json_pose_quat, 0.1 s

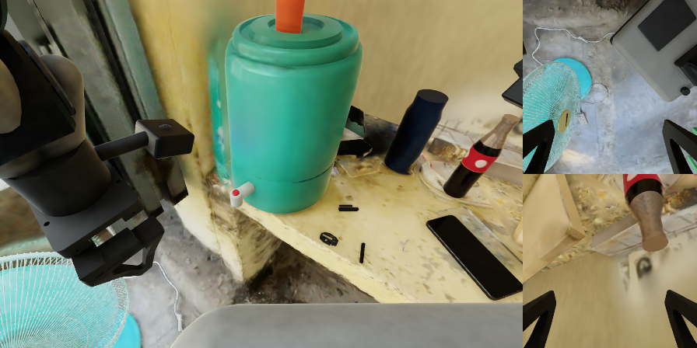R 446 -435 289, 18 -47 -87, 94 34 0, 89. L 217 215 250, 8 -1 -100, -70 -72 -5, 89. Base. Camera 64 59 500, 71 0 -71, 0 -100 0
{"right": {"position": [0.446, -0.435, 0.289], "rotation": [0.213, 0.553, 0.792, -0.146], "gripper": 0.089}, "left": {"position": [0.217, 0.215, 0.250], "rotation": [0.010, -0.926, 0.376, -0.038], "gripper": 0.089}, "base": [0.000, 0.000, 0.000]}

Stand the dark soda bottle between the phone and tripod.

{"right": {"position": [0.445, -0.435, 0.289]}, "base": [0.008, -0.006, 0.018]}
